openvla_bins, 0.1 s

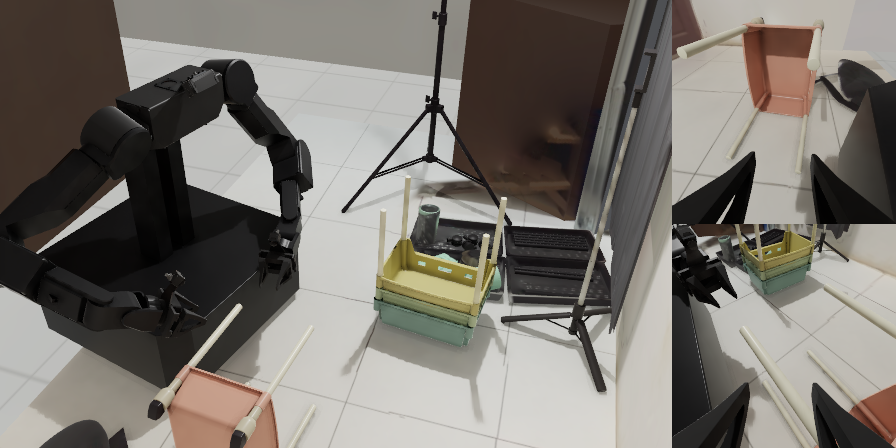R -319 210 1508, 75 16 65, 51 49 -71, 48. L -179 163 1768, -22 73 -64, -97 -13 19, 44. Base. Camera 1403, 0 -83 -56

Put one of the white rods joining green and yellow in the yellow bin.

128 128 128 128 128 128 125 128 128 128 128 128 128 112 130 131 128
